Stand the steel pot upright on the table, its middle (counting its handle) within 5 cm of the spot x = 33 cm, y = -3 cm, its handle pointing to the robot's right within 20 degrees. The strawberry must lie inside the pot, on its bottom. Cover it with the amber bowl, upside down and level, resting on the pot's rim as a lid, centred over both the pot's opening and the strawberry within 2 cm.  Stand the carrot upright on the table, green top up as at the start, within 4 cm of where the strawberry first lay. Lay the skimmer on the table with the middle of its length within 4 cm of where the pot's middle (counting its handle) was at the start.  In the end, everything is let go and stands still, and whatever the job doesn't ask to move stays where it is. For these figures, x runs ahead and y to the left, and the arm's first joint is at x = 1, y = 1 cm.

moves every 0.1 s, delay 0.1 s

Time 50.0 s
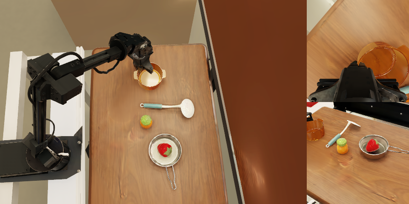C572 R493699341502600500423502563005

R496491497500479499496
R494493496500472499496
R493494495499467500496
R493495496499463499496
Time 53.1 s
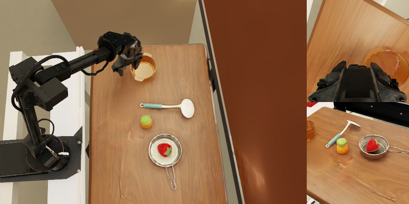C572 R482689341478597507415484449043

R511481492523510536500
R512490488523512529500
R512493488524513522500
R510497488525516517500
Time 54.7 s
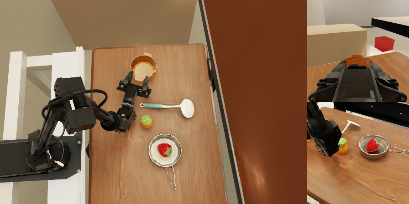C572 R492691331531509595405500531043

hold
R498499501
R498499501
hold
hold
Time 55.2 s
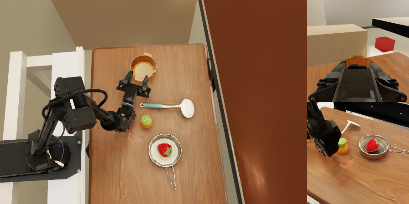C572 R492691332531508595405500531043

hold
R501508500
R501515501500501499500
R503516501
R503514502
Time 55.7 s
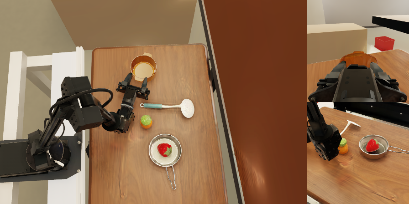C572 R491696331531509595405499531043

R504510502
R503507502
R503503502
R503501501
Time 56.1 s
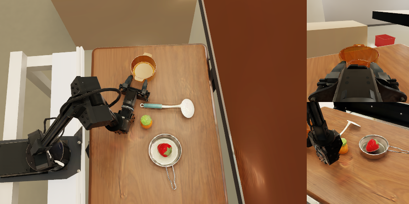C572 R491699332531510595405499531043

R503499501
R502499501
R503498501
R503498501
R501499501
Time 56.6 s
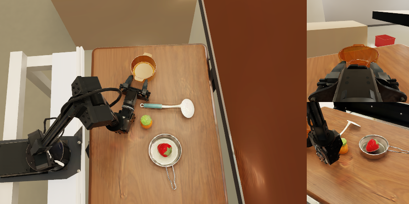C572 R492699332531509595405499531043

hold
hold
R501499500500501499460
R500500500500501500460
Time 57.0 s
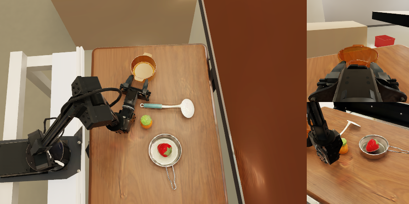C572 R492699332532509594405500532030

R500500500500500500471
R499500500500500500471
R500500500500500500471
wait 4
R500487499
R500475499
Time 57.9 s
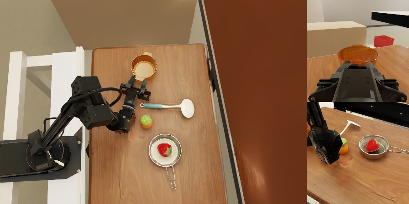C572 R492698332532508594405501532030

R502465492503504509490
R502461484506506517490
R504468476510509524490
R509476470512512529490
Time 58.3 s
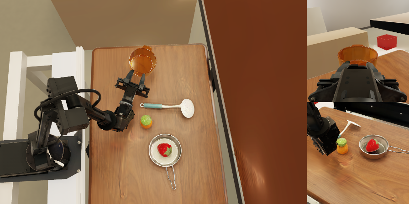C572 R492685329534506594410475535030

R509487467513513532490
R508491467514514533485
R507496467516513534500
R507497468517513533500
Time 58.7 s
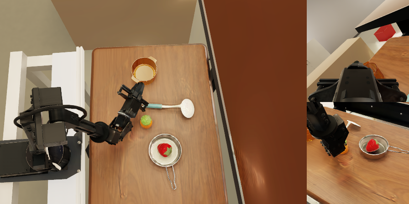C572 R494682318545507589440428536000

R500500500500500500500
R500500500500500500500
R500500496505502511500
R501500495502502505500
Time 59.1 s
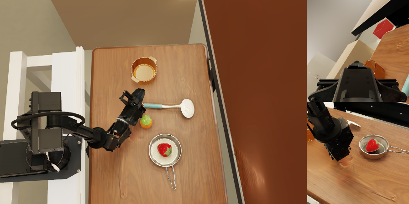C572 R494683316547508588451419533000

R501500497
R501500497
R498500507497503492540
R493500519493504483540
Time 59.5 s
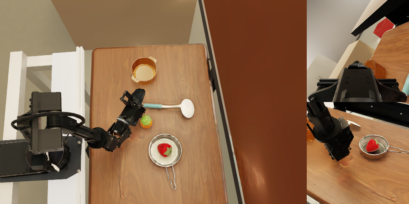C572 R494682315549507587450420535005

R487502528488503478533
R482503534484502475514
R484508529483501478500
R484513525484500482500
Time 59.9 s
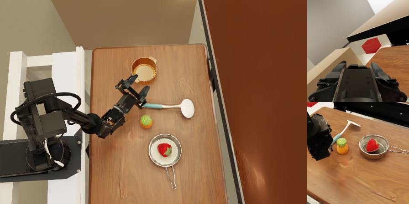C572 R493681324560502580429455554044

R488518518483501483500
R489523514482501484500
R492523509485501487500
R494522506488500490500
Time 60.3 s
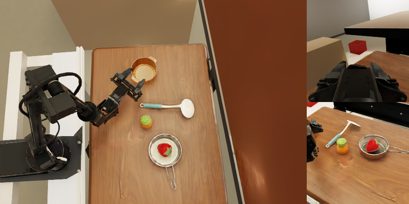C572 R490687329565507576425488565044

R496515503493500496500
R498506502
hold
hold
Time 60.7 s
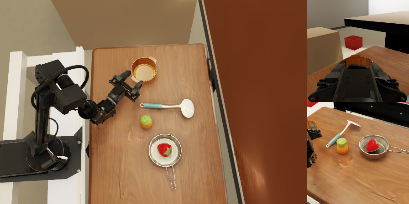C572 R489691329565509575425495566044

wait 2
R500508502500499499500
R500515503500498499500
R500519502
R500518502499498501500
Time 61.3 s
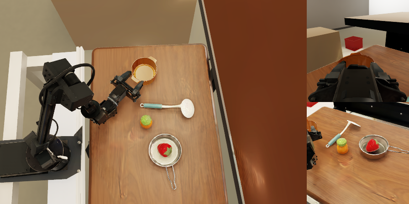C572 R489695330565508576424495565044

R500513502
R499509501
R499505500
R499502500
